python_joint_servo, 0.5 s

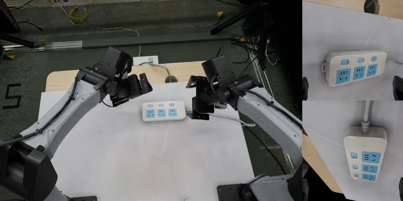R joints 20 91 67 -44 -17 117, 321 -137 114, 23 39 -89, -97 9 -21, 97. L joints -30 107 87 -46 19 -42, 358 44 126, 18 -47 -87, 10 -87 49, 97. Camera 51 20 812, 37 -3 -93, -8 -100 0
right.servo_j([0.358, 1.597, 1.169, -0.769, -0.299, 2.034])
right.gripper.move(0.097)
left.servo_j([-0.519, 1.866, 1.514, -0.799, 0.325, -0.740])
left.gripper.move(0.097)

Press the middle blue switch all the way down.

right.servo_j([0.356, 1.552, 1.161, -0.780, -0.303, 2.053])
right.gripper.move(0.098)
left.servo_j([-0.520, 1.874, 1.520, -0.809, 0.332, -0.737])
left.gripper.move(0.098)
